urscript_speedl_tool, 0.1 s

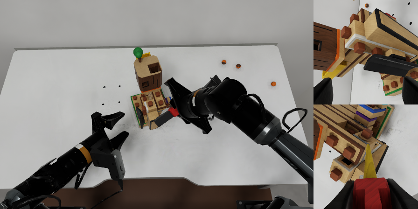R 48 587 277, -34 88 34, 61 48 -63, 26. L -109 637 245, 60 37 71, 9 85 -52, 64. Camera 850, -1 90 44, 100 1 0

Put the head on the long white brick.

speedl(in_tool([-0.013, -0.040, -0.010, 0.04, 0.22, -0.67]), a=5) # right
rq_move(255) # right
speedl(in_tool([0.000, 0.000, 0.000, 0.00, 0.00, 0.00]), a=5) # left
rq_move(89) # left
